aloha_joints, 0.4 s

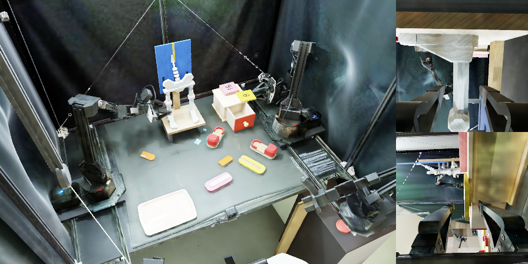R joints -127 25 53 61 97 -79, 216 -398 115, 11 99 2, -1 2 -100, 43. L joints 53 10 38 -110 56 140, 241 70 154, -3 -98 -22, 100 -2 -2, 45. Camera -826 349 1153, 63 -26 -73, -38 -92 0
[0.921, 0.178, 0.669, -1.928, 0.986, 2.437, 0.73, -2.217, 0.439, 0.920, 1.057, 1.694, -1.374, 0.70]

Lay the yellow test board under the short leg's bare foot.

[0.914, 0.182, 0.656, -1.931, 0.984, 2.446, 0.64, -2.217, 0.432, 0.922, 1.057, 1.691, -1.375, 0.63]
